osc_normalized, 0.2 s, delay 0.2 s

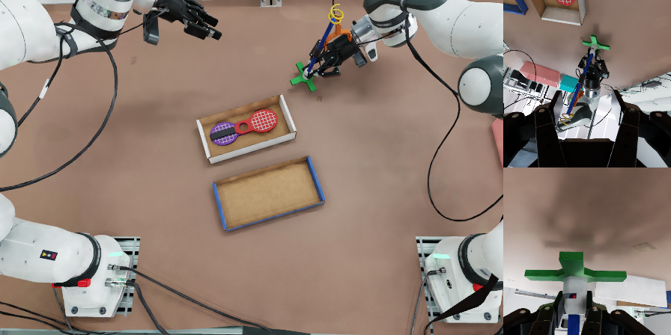R 604 -121 72, -32 81 -50, -90 -42 -11, 29. L 583 153 309, 0 -77 -64, 94 22 -27, 62. Camera -65 22 1036, 33 4 -94, 1 -100 -4

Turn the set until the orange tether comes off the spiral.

[-0.007, 0.021, 0.098, 0.104, -0.197, -0.043, 1.00, 0.000, 0.000, 0.000, 0.000, 0.000, 0.000, -0.40]
